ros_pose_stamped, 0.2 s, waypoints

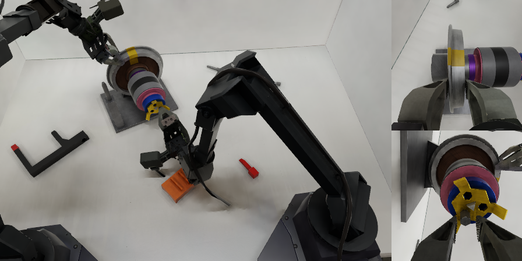R 363 19 104, 95 32 0, -6 17 98, 20. L 514 124 182, 13 -47 -87, -96 -29 1, 23. Camera -119 -3 715, 56 -8 -83, -15 -99 -1
right_pose: {position: {x: 0.3628, y: 0.0187, z: 0.1044}, orientation: {x: 0.358, y: 0.610, z: 0.536, w: 0.461}}
right_gripper: {position: 0.0200}
left_pose: {position: {x: 0.5138, y: 0.1242, z: 0.1817}, orientation: {x: 0.778, y: -0.574, z: 0.201, w: 0.156}}
left_gripper: {position: 0.0234}

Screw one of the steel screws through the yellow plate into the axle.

right_pose: {position: {x: 0.3647, y: 0.0204, z: 0.1011}, orientation: {x: 0.362, y: 0.607, z: 0.536, w: 0.461}}
right_gripper: {position: 0.0192}
left_pose: {position: {x: 0.5157, y: 0.1251, z: 0.1805}, orientation: {x: 0.780, y: -0.573, z: 0.200, w: 0.152}}
left_gripper: {position: 0.0005}
